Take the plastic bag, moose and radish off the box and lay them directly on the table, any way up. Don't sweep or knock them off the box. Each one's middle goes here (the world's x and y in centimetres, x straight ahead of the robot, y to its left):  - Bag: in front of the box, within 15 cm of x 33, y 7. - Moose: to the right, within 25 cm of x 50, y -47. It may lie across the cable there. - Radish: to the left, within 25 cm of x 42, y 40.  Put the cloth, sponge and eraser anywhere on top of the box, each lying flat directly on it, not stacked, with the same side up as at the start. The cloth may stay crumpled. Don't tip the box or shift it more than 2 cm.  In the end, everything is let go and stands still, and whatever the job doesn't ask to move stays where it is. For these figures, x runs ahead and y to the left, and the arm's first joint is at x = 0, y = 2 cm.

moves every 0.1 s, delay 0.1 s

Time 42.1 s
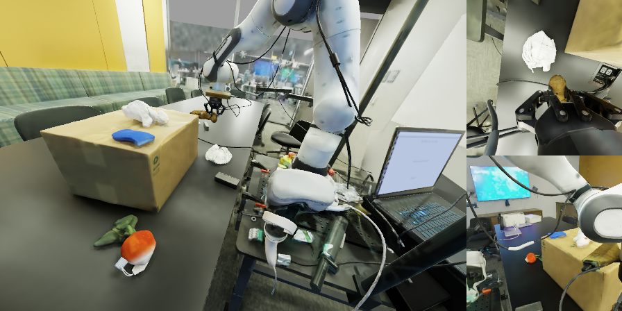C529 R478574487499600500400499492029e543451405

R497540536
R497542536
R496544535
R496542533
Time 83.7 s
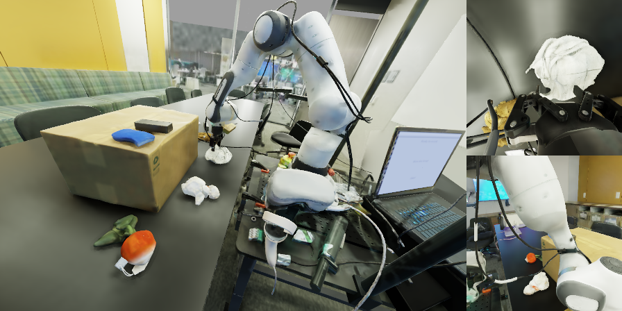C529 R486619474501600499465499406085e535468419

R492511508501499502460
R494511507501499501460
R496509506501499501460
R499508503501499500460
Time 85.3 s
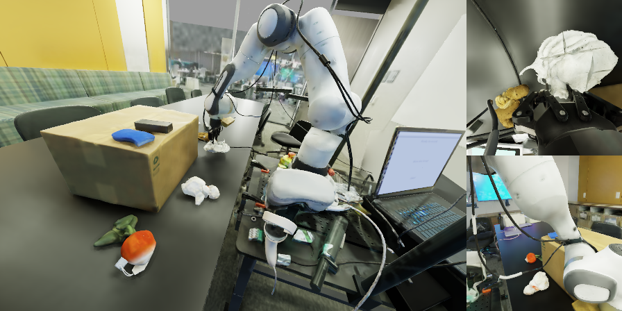C529 R481607479498600501467500406045e538463417

R514434485499490497490
R515458484499492497490
R514475485499495497490
R513488487499498498490
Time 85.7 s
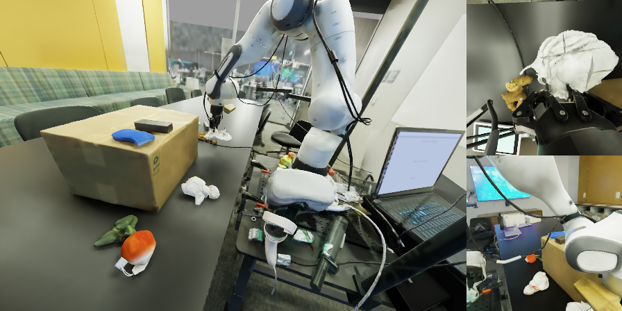C529 R481590479498600501474500403045e544453411

R513495488
R511496489
R510495491
R508493492
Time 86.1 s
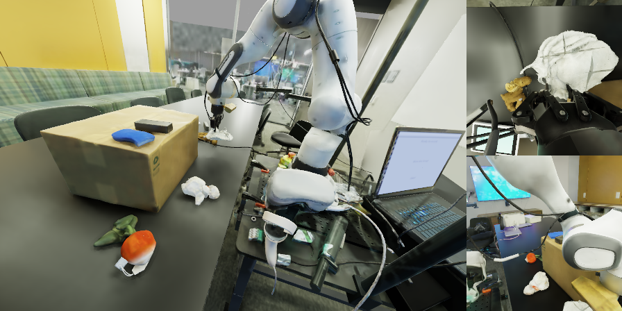C529 R482589477499600500475500403045e545452410

R506493494
R504494496
R502497498
hold
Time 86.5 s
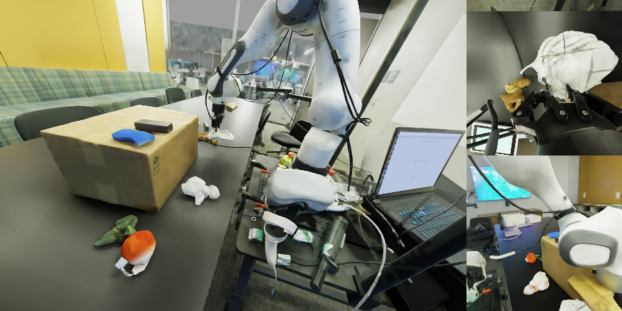C529 R484587476500600500476500403045e547450408

R499502501
R498502501
R498502502
R498502502
R498502502
R498502502
R498502502
R498502502
R498502502
R498502502
R498502502
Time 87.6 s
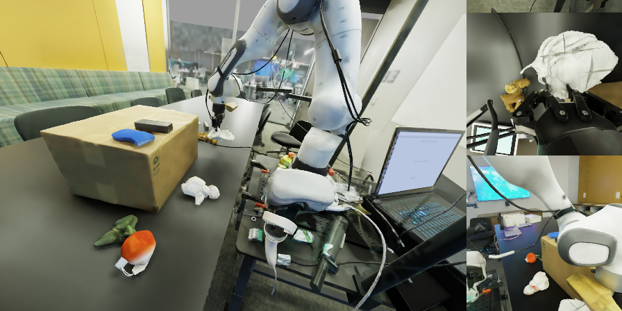C529 R484587475500600500476500403045e547450408

R498501502
R498500502
R498500501
hold
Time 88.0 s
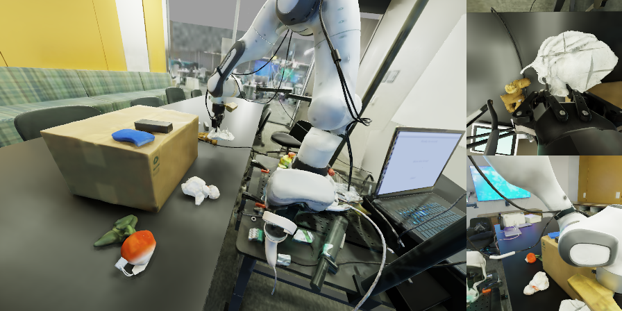C529 R484587476500600500475500403045e547450408

hold
R499480495500491500490
R497459490500483500490
R496441484500476500490
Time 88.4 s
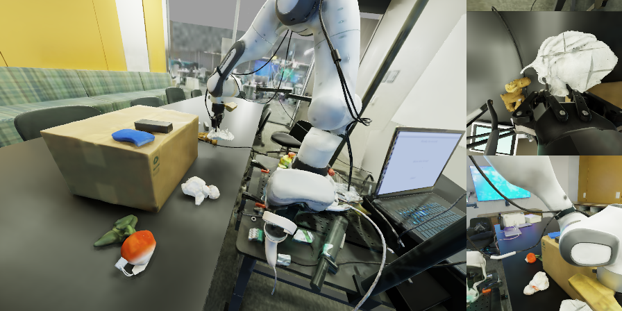C529 R483586476500600500478500402045e547450407

R498427480500473500490
R501422476500472500490
R503423473500471500490
R504427471500470501490
